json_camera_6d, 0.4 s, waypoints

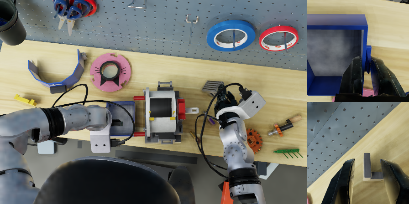R 200 -32 762, 9 -71 70, 67 56 48, 31. L -137 50 793, -1 8 100, -100 1 -1, 11. Camera 811, 0 -23 -97
{"right": {"position": [0.200, -0.032, 0.762], "rotation": [0.737, -0.424, -0.527, 0.670, 0.562, 0.485], "gripper": 0.031}, "left": {"position": [-0.137, 0.050, 0.793], "rotation": [0.013, 0.997, -0.077, -1.000, 0.013, -0.008], "gripper": 0.011}}

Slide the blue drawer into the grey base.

{"right": {"position": [0.196, -0.029, 0.764], "rotation": [0.728, -0.437, -0.528, 0.680, 0.557, 0.477], "gripper": 0.031}, "left": {"position": [-0.119, 0.046, 0.794], "rotation": [0.027, 0.997, -0.070, -1.000, 0.027, -0.005], "gripper": 0.000}}
